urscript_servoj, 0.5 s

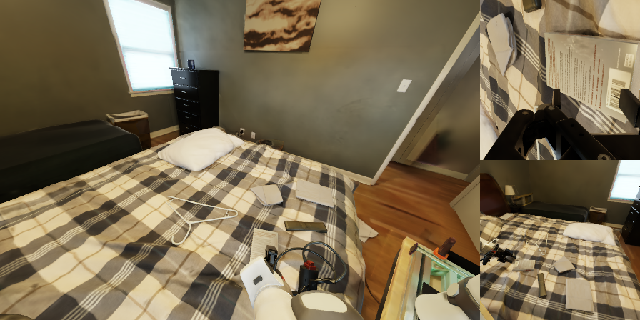R joints 120 68 -54 -137 23 154 11, 392 224 89, 49 -58 -65, -41 50 -76, 64. Camera 262 488 641, 65 -56 -52, -63 -77 6
servoj([2.0859, 1.1889, -0.9497, -2.3882, 0.3957, 2.6840, 0.2001])
rq_move(69)

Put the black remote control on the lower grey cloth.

servoj([1.7080, 0.7495, -0.8766, -2.6979, 0.3617, 3.0961, -0.1840])
rq_move(23)
